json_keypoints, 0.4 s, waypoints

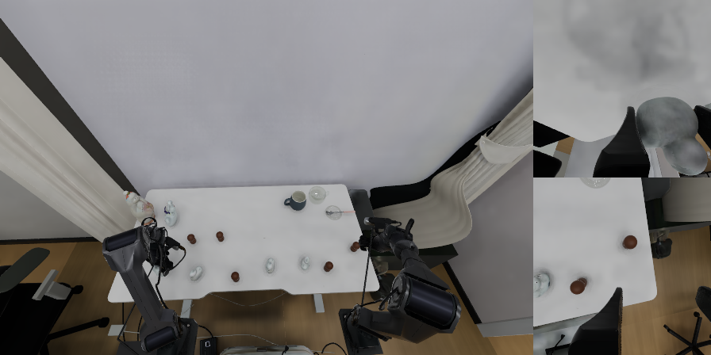R 250 -430 232, 24 -14 -96, -17 -98 10, 80. L 250 458 64, -30 17 -94, -53 -85 2, 62. Camera -54 11 1057, 63 -3 -78, -5 -100 1
{"right": {"points": [220.9, -413.1, 347.5, 258.3, -381.2, 227.2, 241.2, -479.1, 237.4]}, "left": {"points": [285.7, 437.7, 176.6, 228.1, 422.9, 64.6, 272.1, 492.5, 63.0]}}

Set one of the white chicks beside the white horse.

{"right": {"points": [220.7, -413.3, 347.6, 258.1, -381.5, 227.2, 241.0, -479.3, 237.5]}, "left": {"points": [359.4, 413.6, 193.4, 317.5, 432.0, 80.6, 352.1, 454.5, 79.0]}}
